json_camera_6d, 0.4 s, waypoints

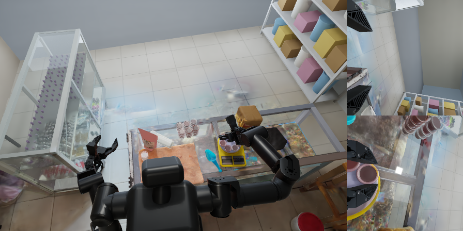R 335 135 1417, -18 9 98, 92 -33 20, 43. L -406 131 1346, 20 -64 74, 98 17 -12, 103. Camera 1328, -1 -55 -84
{"right": {"position": [0.335, 0.135, 1.417], "rotation": [-0.344, -0.939, 0.023, 0.921, -0.333, 0.201], "gripper": 0.043}, "left": {"position": [-0.406, 0.131, 1.346], "rotation": [0.045, -0.753, -0.657, 0.978, 0.166, -0.123], "gripper": 0.103}}

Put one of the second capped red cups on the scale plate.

{"right": {"position": [0.335, 0.133, 1.415], "rotation": [-0.345, -0.938, 0.023, 0.921, -0.333, 0.201], "gripper": 0.076}, "left": {"position": [-0.406, 0.131, 1.346], "rotation": [0.045, -0.753, -0.657, 0.978, 0.166, -0.123], "gripper": 0.103}}
